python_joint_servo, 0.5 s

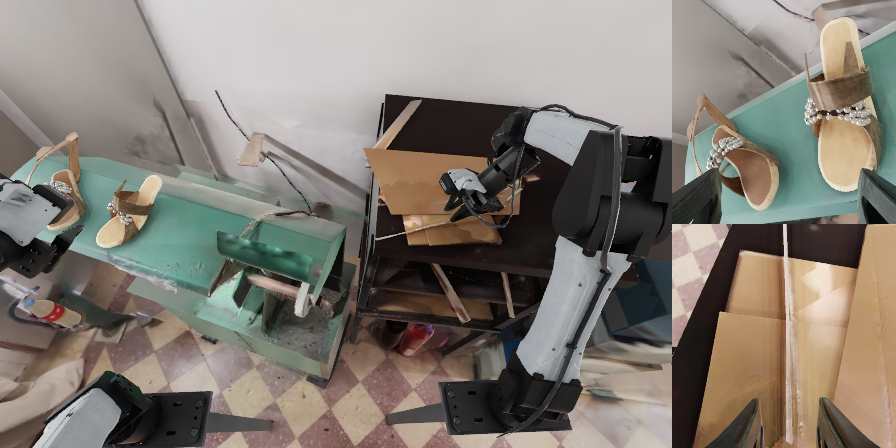R joints -10 127 100 -77 -29 -116, 381 -297 365, -12 51 -85, 98 21 -1, 28. L joints 43 54 44 -29 36 70, 272 427 527, 86 -1 -51, -36 -71 -60, 68. Camera -22 -4 934, 55 -3 -83, -4 -100 2
right.servo_j([-0.181, 2.225, 1.744, -1.336, -0.505, -2.028])
right.gripper.move(0.028)
left.servo_j([0.749, 0.944, 0.770, -0.507, 0.630, 1.220])
left.gripper.move(0.068)

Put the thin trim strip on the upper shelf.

right.servo_j([-0.181, 2.271, 1.670, -1.229, -0.520, -2.024])
right.gripper.move(0.029)
